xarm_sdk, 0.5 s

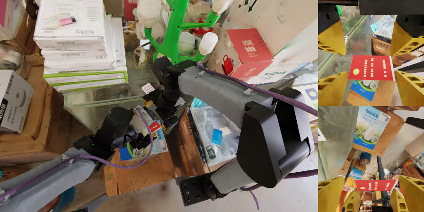R 284 -123 61, -10 27 -96, -92 -39 -1, 93. L 256 -78 63, 33 -71 -62, -91 -42 0, 79. Camera 95 -22 615, 37 -20 -91, -23 -97 12
right.set_servo_cartesian([284.1, -123.4, 61.4, -179.3, 16.7, -66.6])
right.set_gripper_position(846)
left.set_servo_cartesian([256.0, -77.9, 63.4, 179.9, -51.9, -65.1])
left.set_gripper_position(721)

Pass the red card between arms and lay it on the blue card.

right.set_servo_cartesian([270.3, -112.0, 58.3, -180.5, 17.4, -67.4])
right.set_gripper_position(850)
left.set_servo_cartesian([257.3, -77.4, 62.7, 179.9, -51.6, -64.8])
left.set_gripper_position(692)
